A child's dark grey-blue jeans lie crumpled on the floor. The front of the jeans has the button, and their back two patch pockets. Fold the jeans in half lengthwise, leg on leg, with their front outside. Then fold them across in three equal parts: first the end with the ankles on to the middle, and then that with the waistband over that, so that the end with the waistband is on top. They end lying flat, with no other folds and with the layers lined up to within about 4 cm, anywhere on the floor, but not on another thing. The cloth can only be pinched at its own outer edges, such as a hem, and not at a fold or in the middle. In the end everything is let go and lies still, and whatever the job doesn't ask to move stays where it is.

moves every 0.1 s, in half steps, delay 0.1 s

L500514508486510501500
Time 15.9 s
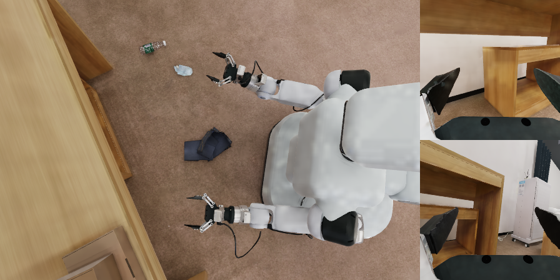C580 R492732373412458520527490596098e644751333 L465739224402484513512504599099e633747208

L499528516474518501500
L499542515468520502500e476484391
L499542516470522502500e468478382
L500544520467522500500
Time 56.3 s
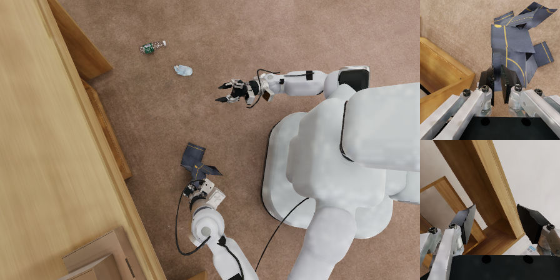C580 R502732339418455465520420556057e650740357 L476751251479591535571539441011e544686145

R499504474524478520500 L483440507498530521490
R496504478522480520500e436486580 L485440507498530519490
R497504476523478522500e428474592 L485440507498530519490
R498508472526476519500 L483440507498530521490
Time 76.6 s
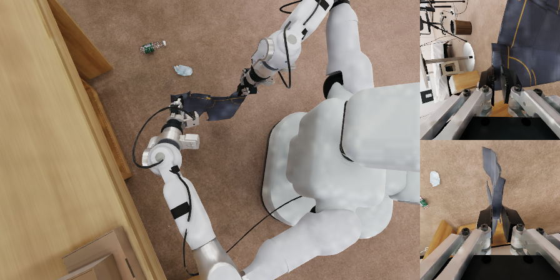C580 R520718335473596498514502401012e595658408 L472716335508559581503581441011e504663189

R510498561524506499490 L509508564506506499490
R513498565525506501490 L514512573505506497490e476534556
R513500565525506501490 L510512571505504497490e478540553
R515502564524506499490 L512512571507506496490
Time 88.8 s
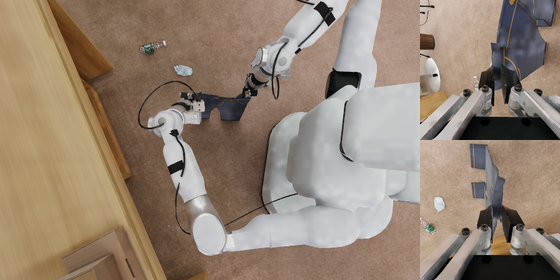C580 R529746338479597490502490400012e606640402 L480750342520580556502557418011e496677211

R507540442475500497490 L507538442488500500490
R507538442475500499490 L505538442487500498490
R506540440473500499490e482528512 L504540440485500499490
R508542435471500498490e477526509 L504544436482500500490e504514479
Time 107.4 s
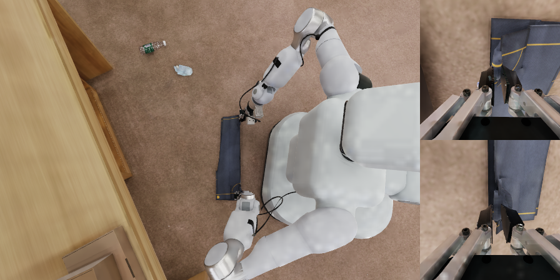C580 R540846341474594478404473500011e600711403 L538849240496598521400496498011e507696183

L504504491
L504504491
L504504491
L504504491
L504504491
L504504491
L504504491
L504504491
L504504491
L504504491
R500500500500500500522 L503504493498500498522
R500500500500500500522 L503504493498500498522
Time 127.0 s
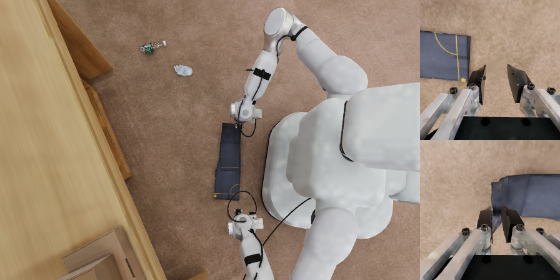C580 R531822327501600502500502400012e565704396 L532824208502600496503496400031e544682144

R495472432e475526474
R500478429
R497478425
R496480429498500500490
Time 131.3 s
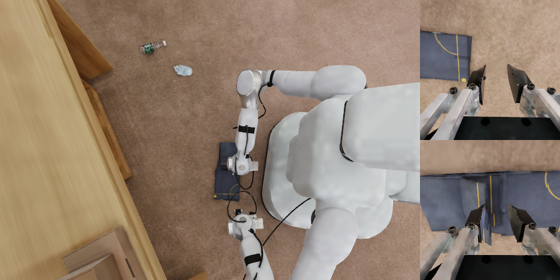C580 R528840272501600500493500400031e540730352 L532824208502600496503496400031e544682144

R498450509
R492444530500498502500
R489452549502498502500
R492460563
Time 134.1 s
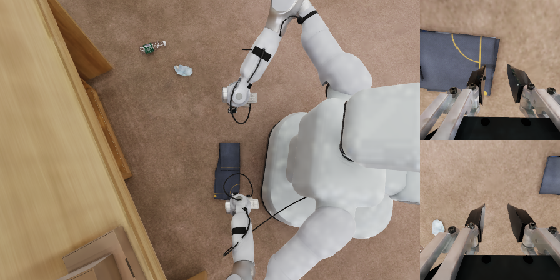C580 R520793345500599514501514401031e565679402 L531841227502600496504496400031e523698162

R501490514e502476502
R501490514
R500492512
R500492510
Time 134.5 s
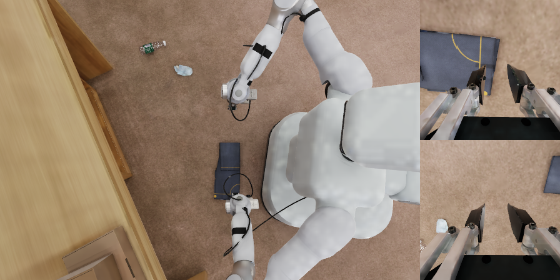C580 R519792348500599514501514401031e566676402 L531841227502600496503496400031e523698162

R500492510502498500500
R501496504e498486498
Re496488499
hold
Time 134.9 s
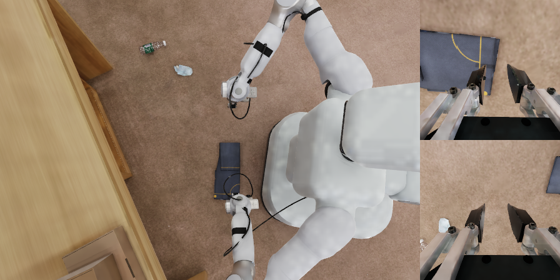C580 R519791350500599515502515401031e566675403 L531841227502600496503496400031e523698162

R502498498
R502498498
R502500498
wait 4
L497524482500508502500
L495544466500514502500
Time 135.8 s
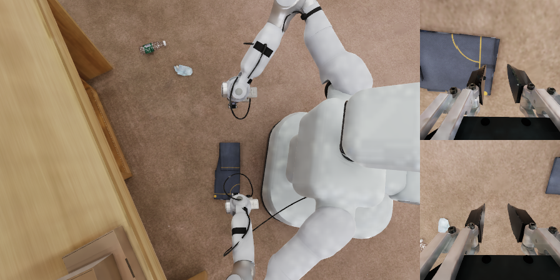C580 R520791349500599515502515401031e566674402 L530842226502600496502496400031e523698162

L498546460500512500500
L497540472500508500500
L498536482500506500500
L500530488
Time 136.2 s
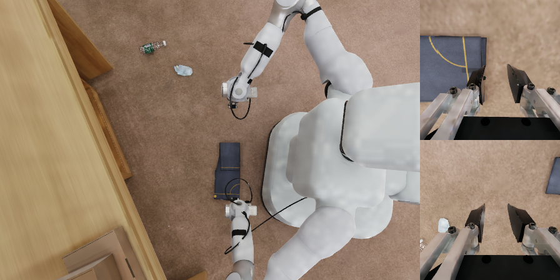C580 R520791349500599515502515401031e566674402 L529850220501600496494497400031e524700162

L500522490500502500500
L499518494
L502516498
L500516500
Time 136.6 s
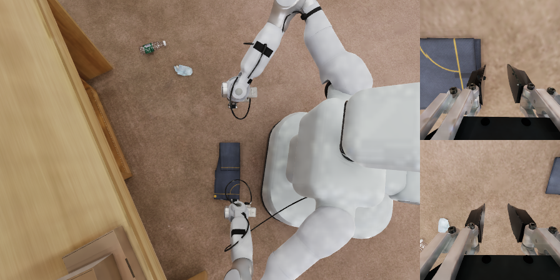C580 R520791349500599515502515401031e566674402 L529855218501600496493496400031e523702164

L500516502
L500514502
L500514502
L498508502500500500469
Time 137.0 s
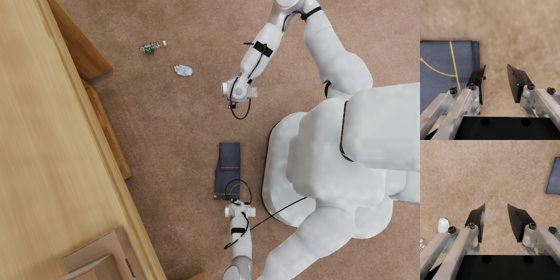C580 R520791349500599515502515401031e566674402 L530858218501600496492496400031e523704165

L498502502500500500469e505506497
L498500502500500502480e507504495
hold
hold
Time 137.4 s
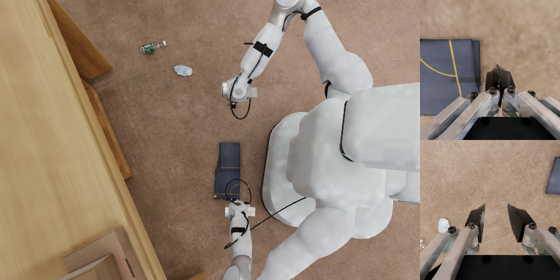C580 R520791349500599515502515401031e566674402 L529858219500600496492496400000e523705165

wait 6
L501494514500498498532
L502488528500496498532
L500490529502498500525
L501490526502498500508
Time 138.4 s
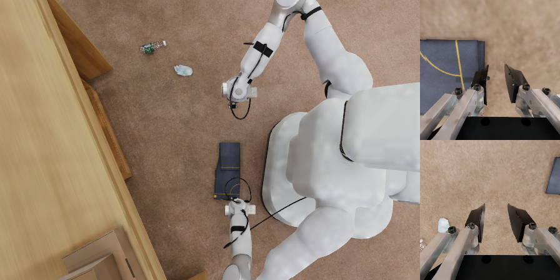C580 R520791349500599515502515401031e566674402 L530857222501600496494496400030e523706166

L500492522500496500500
L500492529
L502494518502498500500
L502502512
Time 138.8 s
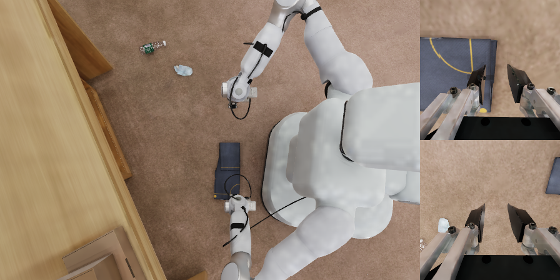C580 R520791349500599515502515401031e566674402 L530856225501600496496496400031e522706167

L500510510
L500514510
L498514509
L497514507
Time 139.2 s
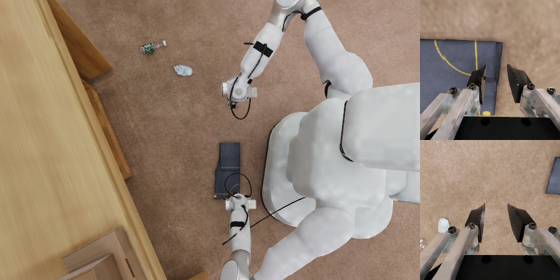C580 R520791349500599515502515401031e566674402 L531857227501600497496497400031e521708168

L497510505
L496504503500498500469
L498502502500498500469
L498502502500500500480
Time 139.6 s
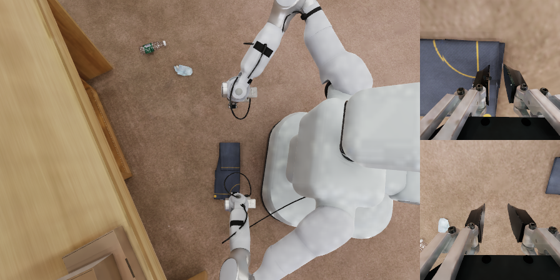C580 R520791349500599515502515401031e566674402 L531859227502600497497497400016e521709169

L498502502500500500490
L498500502500500500490
L498500502500500500490
hold
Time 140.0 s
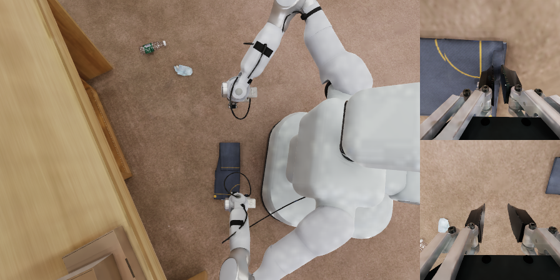C580 R520791349500599515502515401031e566674402 L530859228501600497497497400011e521709170

hold
hold
hold
hold
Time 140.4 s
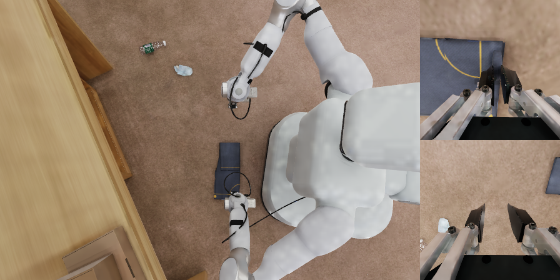C580 R520791349500599515502515401031e566674402 L530859228501600497497497400011e521709170

hold
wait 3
L502460510
L502420522
L502402542
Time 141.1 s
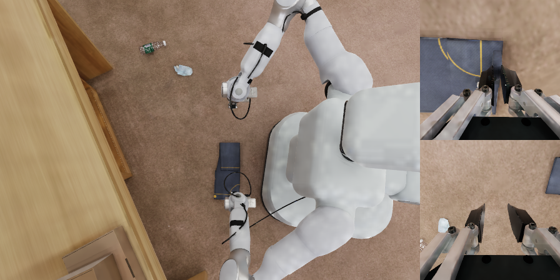C580 R520791349500599515502515401031e566674402 L530854228501600495497495400011e521707169

L504404550502500502490
L505410558
L507416568e493492504
L505424576e485502517
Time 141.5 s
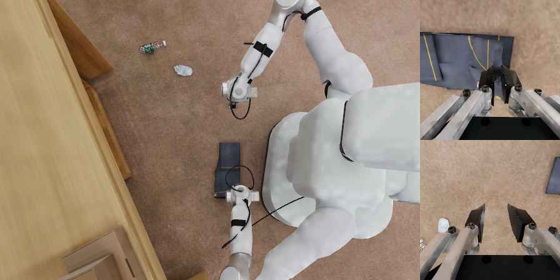C580 R520791349500599515502515401031e566674402 L530835237501600495498495400011e519700167

L504430583
L503448579502500500490
L500464573
L500476563
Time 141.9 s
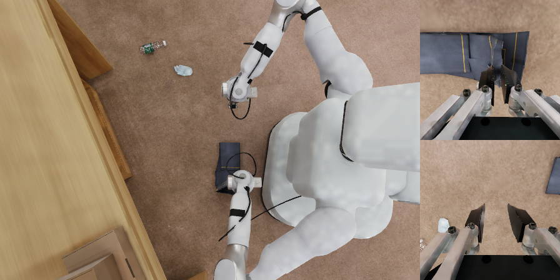C580 R520791349500599515502515401031e566674402 L531823253501600496498496400011e514701174

L498480564
L497484568
L497484566e482522553
L499496566e484526554
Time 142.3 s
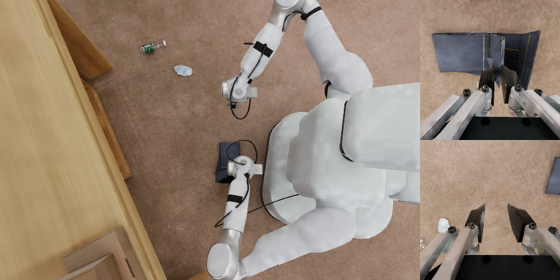C580 R520791349500599515502515401031e566674402 L531819268501600496497496400011e508705187

L499506569
L499508566
L498518560
L498530562500496500490
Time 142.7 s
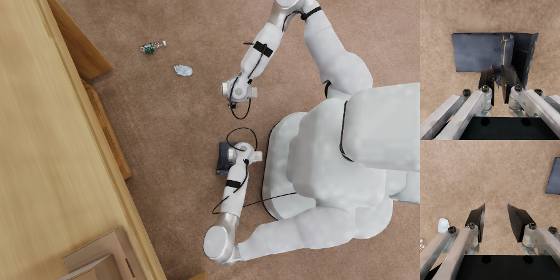C580 R520791349500599515502515401031e566674402 L532820280501600496497496400011e506709198

L499532555
L496538552504498501490
L496546554508498500490e505526538
L497544545508500500490e508526531
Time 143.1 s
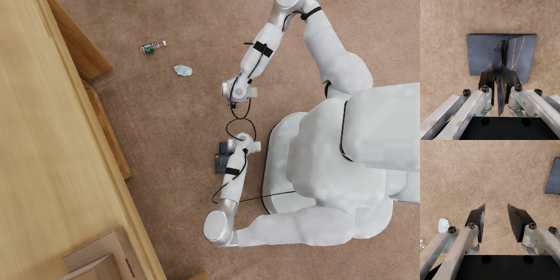C580 R520791349500599515502515401031e566674402 L532827293501600499499499400011e506715208

L497546537510500500490
L498546531513498502490
L498542523513498502490
L499530516510500500490
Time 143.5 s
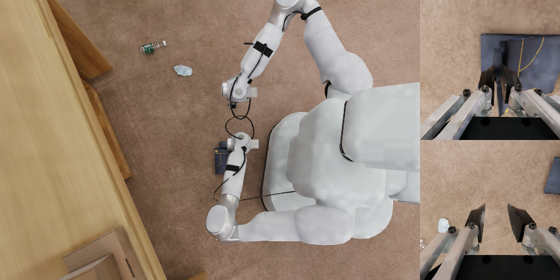C580 R520791349500599515502515401031e566674402 L532836301501600507499507400011e508721211

L498524511
L495522507
L500520508e513522506
L499518506e515522503
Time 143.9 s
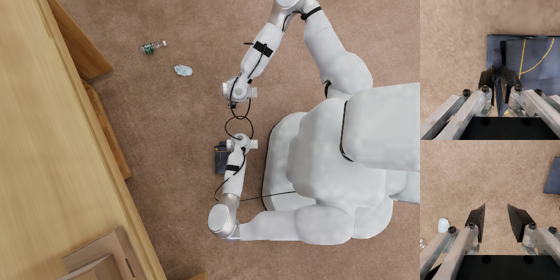C580 R520791349500599515502515401031e566674402 L532840304501599510499510401011e510724212

L499516506
L497514507
L498518502
L498520498
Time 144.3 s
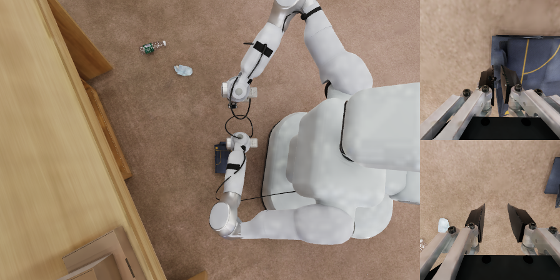C580 R520791349500599515502515401031e566674402 L532842307501599511499511401011e512726213

L499516494
L498512492e509512496
L498508492e507510496
L498508492
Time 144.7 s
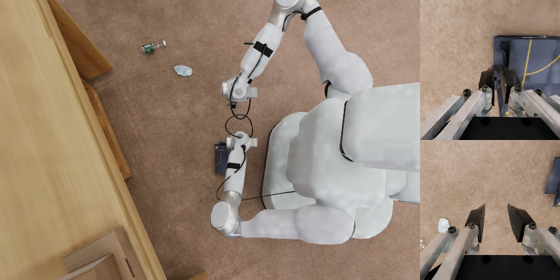C580 R520791349500599515502515401031e566674402 L532844308501599511499511401011e513728214

L498508490
L498508490
L498506490
L498506490
L498506492
L498506492
L498506492
L498506492
L498506492
L498506492
L499506494
L499506494
L499504494
L499504494
L499504494
L499504494
L499504496
L499504496
L499504496
L499502496
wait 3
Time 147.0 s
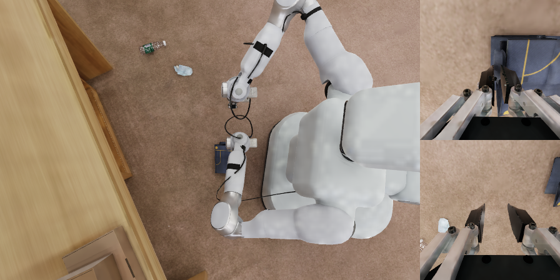C580 R520791349500599515502515401031e566674402 L532844306501599511499511401011e513728213

hold
L500502500498500500514
L500502500500500500512
L500500502500500500509
L501496504
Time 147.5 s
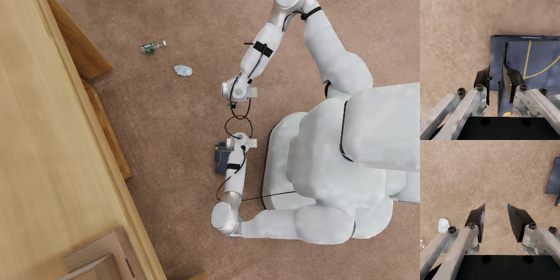C580 R520791349500599515502515401031e566674402 L532845306501599510500510401021e513728213

L501496504
L501498504
hold
L500486522
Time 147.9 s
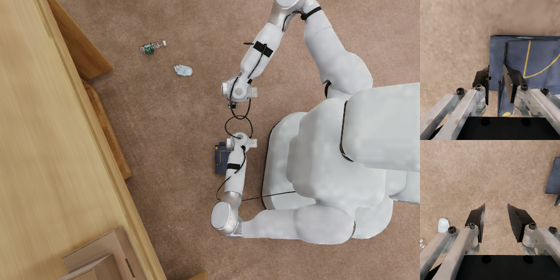C580 R520791349500599515502515401031e566674402 L532845306501600510499510400021e513728214

L500476543
L498448543
L497430527
L497408505e487480478
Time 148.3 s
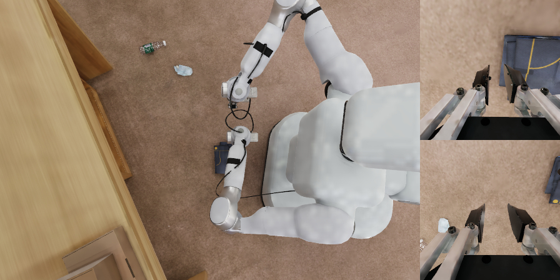C580 R520791349500599515502515401031e566674402 L532838312501600509500509400021e512727217

L501398484e488476460
L492410451
L490424429
L491446422
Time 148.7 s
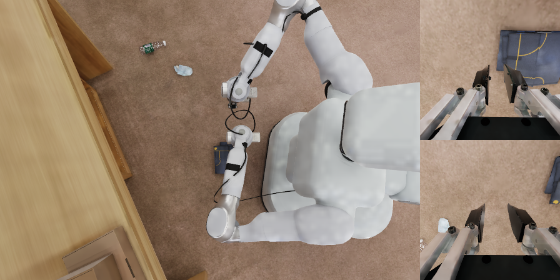C580 R520791349500599515502515401031e566674402 L529818303501600509500509400021e509719207

L495458436
L496464440
L497478462
L497478462e499464462
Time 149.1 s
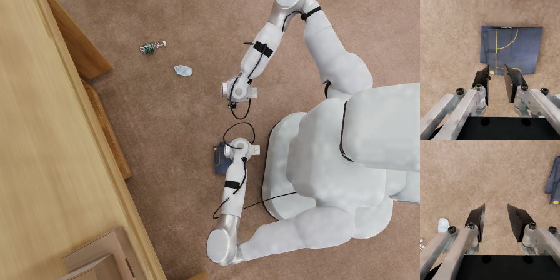C580 R520791349500599515502515401031e566674402 L528811292501600510500510400021e509713193

L495470446e504456446
L489466433
L499480462
L499478464
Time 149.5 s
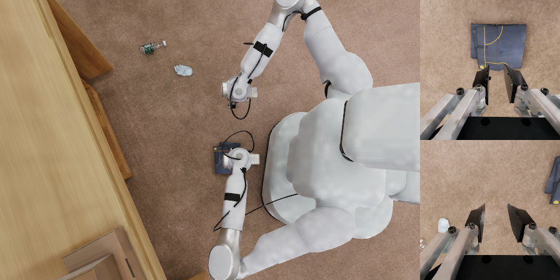C580 R520791349500599515502515401031e566674402 L526806282501600510500510400021e511706183

L496470448
L490466437
L495478464
L495478464
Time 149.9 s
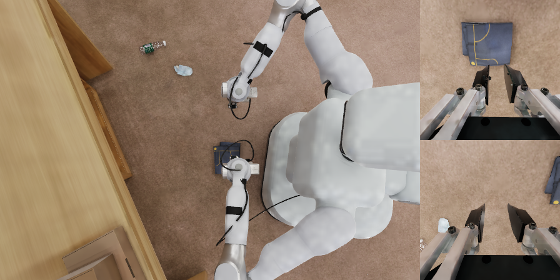C580 R520791349500599515502515401031e566674402 L524801272501600510500510400021e515700172

L494470448
L490468441
L497478464
L496482470
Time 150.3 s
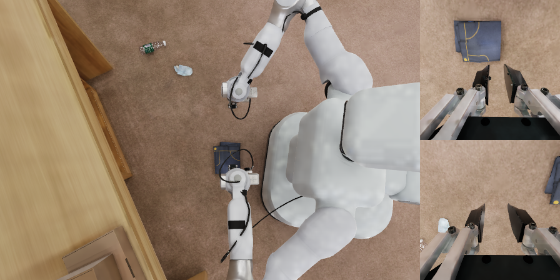C580 R520791349500599515502515401031e566674402 L522795261501600510500510400021e522694162

L496482470e521472471
L494484471e521474473
L499488476
L500490482
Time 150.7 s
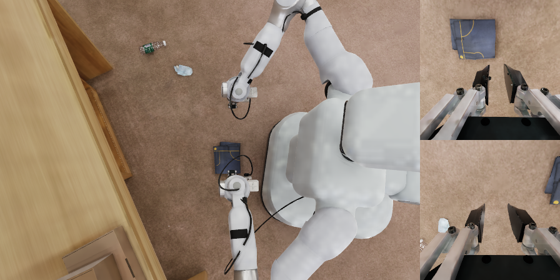C580 R520791349500599515502515401031e566674402 L521792256501600510499510400021e526690158

L499492486
L500492488
L500492488
L500492488
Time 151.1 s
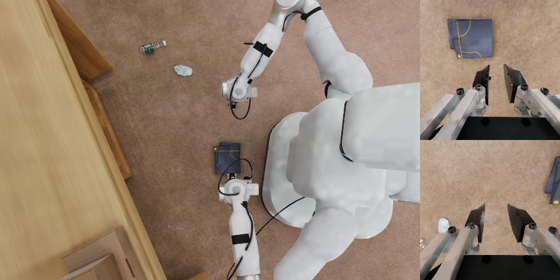C580 R520791349500599515502515401031e566674402 L521790253501600510499510400021e529688155

L499494486
L500496492
hold
hold
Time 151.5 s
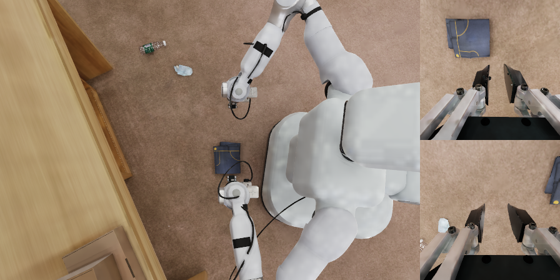C580 R520791349500599515502515401031e566674402 L521790251501600510499510400021e531687153

hold
hold
hold
hold
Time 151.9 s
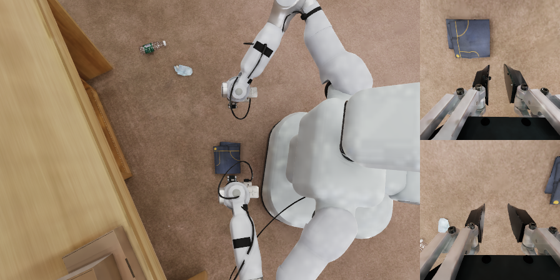C580 R520791349500599515502515401031e566674402 L521790251501600510499510400021e531687153

hold
hold
hold
hold
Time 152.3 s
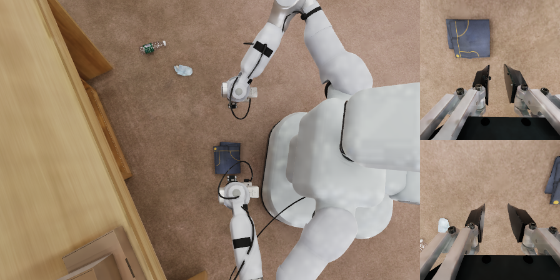C580 R520791349500599515502515401031e566674402 L521790251501600510499510400021e531687153

hold
hold
hold
hold
